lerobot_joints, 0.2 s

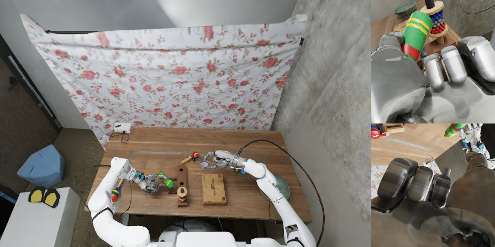R joints -47 -55 -8 -118 16 -1 37, 481 -66 327, -21 74 -64, -97 -24 4, 36, tips -60 -139 235, -56 -184 235, -29 -144 135, -8 -146 131, 11 -151 124. L joints 1 57 66 -69 -76 80 -43, 460 177 153, -10 -97 20, -45 -13 -88, 34, tips -68 146 223, -72 195 225, -32 151 125, -12 153 123, 9 160 116. Camera -103 62 1332, 67 0 -75, 0 -100 0
{"right_j1.pos": -47.1, "right_j2.pos": -54.8, "right_j3.pos": -7.6, "right_j4.pos": -118.1, "right_j5.pos": 16.2, "right_j6.pos": -0.7, "right_j7.pos": 36.8, "right_grip.pos": 38, "right_thumb_x.pos": -59.7, "right_thumb_y.pos": -139.4, "right_thumb_z.pos": 234.9, "right_index_x.pos": -56.0, "right_index_y.pos": -183.7, "right_index_z.pos": 235.1, "right_middle_x.pos": -29.0, "right_middle_y.pos": -143.6, "right_middle_z.pos": 134.6, "right_ring_x.pos": -7.7, "right_ring_y.pos": -146.0, "right_ring_z.pos": 130.7, "right_little_x.pos": 11.2, "right_little_y.pos": -151.4, "right_little_z.pos": 124.0, "left_j1.pos": 0.9, "left_j2.pos": 56.9, "left_j3.pos": 65.8, "left_j4.pos": -69.2, "left_j5.pos": -76.2, "left_j6.pos": 79.7, "left_j7.pos": -42.9, "left_grip.pos": 36, "left_thumb_x.pos": -68.0, "left_thumb_y.pos": 145.9, "left_thumb_z.pos": 223.2, "left_index_x.pos": -72.1, "left_index_y.pos": 195.0, "left_index_z.pos": 224.9, "left_middle_x.pos": -31.8, "left_middle_y.pos": 150.9, "left_middle_z.pos": 125.4, "left_ring_x.pos": -11.9, "left_ring_y.pos": 153.3, "left_ring_z.pos": 122.9, "left_little_x.pos": 8.8, "left_little_y.pos": 160.2, "left_little_z.pos": 115.9}

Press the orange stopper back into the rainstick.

{"right_j1.pos": -47.1, "right_j2.pos": -54.8, "right_j3.pos": -7.6, "right_j4.pos": -118.1, "right_j5.pos": 16.2, "right_j6.pos": -0.7, "right_j7.pos": 36.8, "right_grip.pos": 40, "right_thumb_x.pos": -59.4, "right_thumb_y.pos": -140.0, "right_thumb_z.pos": 234.8, "right_index_x.pos": -55.7, "right_index_y.pos": -183.0, "right_index_z.pos": 235.0, "right_middle_x.pos": -29.0, "right_middle_y.pos": -143.7, "right_middle_z.pos": 134.5, "right_ring_x.pos": -7.6, "right_ring_y.pos": -146.0, "right_ring_z.pos": 130.7, "right_little_x.pos": 11.2, "right_little_y.pos": -151.4, "right_little_z.pos": 124.0, "left_j1.pos": -8.8, "left_j2.pos": 51.6, "left_j3.pos": 77.0, "left_j4.pos": -65.1, "left_j5.pos": -59.7, "left_j6.pos": 78.1, "left_j7.pos": -56.7, "left_grip.pos": 0, "left_thumb_x.pos": -68.0, "left_thumb_y.pos": 145.9, "left_thumb_z.pos": 223.2, "left_index_x.pos": -72.1, "left_index_y.pos": 194.9, "left_index_z.pos": 224.9, "left_middle_x.pos": -31.8, "left_middle_y.pos": 150.9, "left_middle_z.pos": 125.4, "left_ring_x.pos": -11.9, "left_ring_y.pos": 153.3, "left_ring_z.pos": 122.9, "left_little_x.pos": 8.8, "left_little_y.pos": 160.2, "left_little_z.pos": 115.8}
